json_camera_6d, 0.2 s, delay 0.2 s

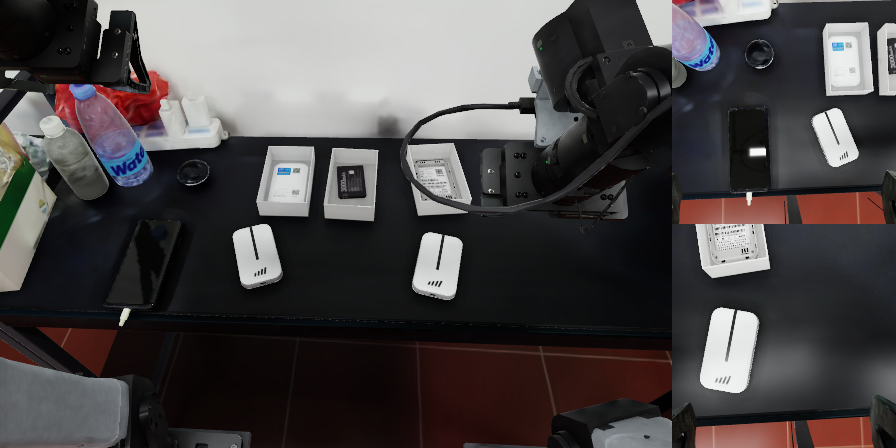R 214 -26 490, 6 20 98, 100 3 -7, 86. L -240 -141 433, 7 14 99, 100 4 -8, 98. Camera 563, -3 -63 -78
{"right": {"position": [0.214, -0.026, 0.490], "rotation": [0.044, -0.980, 0.196, 0.997, 0.031, -0.072], "gripper": 0.086}, "left": {"position": [-0.240, -0.141, 0.433], "rotation": [0.050, -0.989, 0.141, 0.996, 0.038, -0.080], "gripper": 0.098}}

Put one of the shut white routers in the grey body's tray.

{"right": {"position": [0.156, 0.020, 0.566], "rotation": [0.185, -0.983, 0.002, 0.966, 0.182, -0.182], "gripper": 0.082}, "left": {"position": [-0.240, -0.141, 0.433], "rotation": [0.049, -0.989, 0.141, 0.996, 0.038, -0.080], "gripper": 0.098}}
